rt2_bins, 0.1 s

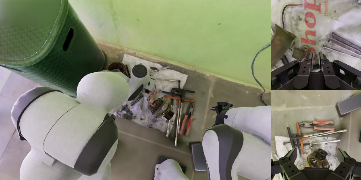R 335 -228 335, 3 0 -100, -100 0 -3, 85. L 431 132 36, 0 0 -100, -100 2 0, 13. Camera 231 80 921, 20 7 -98, 34 -94 0

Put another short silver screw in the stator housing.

0 128 128 128 128 128 128 0 128 128 126 128 128 128 214
